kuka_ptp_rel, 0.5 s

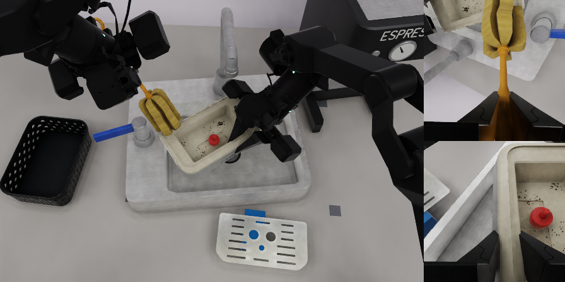R joints 23 141 110 -67 -44 -107, 358 -39 106, -35 60 -72, 80 59 10, 21. L joints -23 97 90 -49 4 137, 407 148 259, 44 -24 -86, -24 89 -38, 12. Camera -4 -6 710, 52 2 -85, 4 -100 0

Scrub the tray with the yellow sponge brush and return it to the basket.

R: PTP_REL {A1 0.08, A2 1.04, A3 1.76, A4 -1.94, A5 0.01, A6 -1.25}
R: GRIP(0.0)
L: PTP_REL {A1 -0.61, A2 0.24, A3 -0.12, A4 0.74, A5 -0.13, A6 1.36}
L: GRIP(0.0)
